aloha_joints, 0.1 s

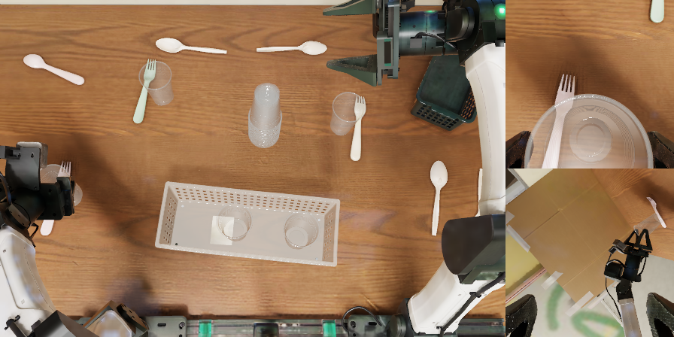R joints 2 109 119 -70 -70 65, 401 -83 380, 15 94 -30, -59 -16 -79, 72. L joints 41 71 42 -29 27 35, 267 396 133, 65 -1 -76, -1 -100 1, 73. Camera 25 35 904, 33 -1 -94, 0 -100 1
[0.724, 1.235, 0.739, -0.503, 0.471, 0.617, 0.79, 0.039, 1.897, 2.084, -1.227, -1.222, 1.141, 0.78]

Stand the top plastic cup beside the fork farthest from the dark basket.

[0.742, 1.266, 0.747, -0.502, 0.463, 0.628, 0.78, 0.039, 1.897, 2.084, -1.227, -1.222, 1.141, 0.78]
